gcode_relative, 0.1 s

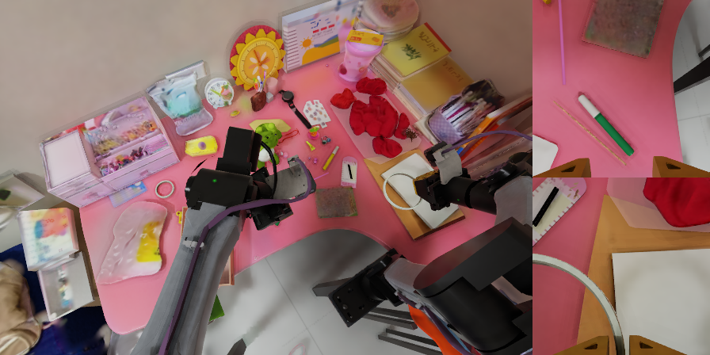R 138 -435 107, 63 -3 -78, -4 -100 0, 4. L 252 -116 163, -10 -56 -82, -98 18 0, 23. Camera 115 10 702, 34 -21 -92, -52 -85 0

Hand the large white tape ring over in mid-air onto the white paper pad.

T1 G91 G1 X-7.1 Y-8.4 Z-1.0 A0.2 B0.0 C-3.2 S0.0
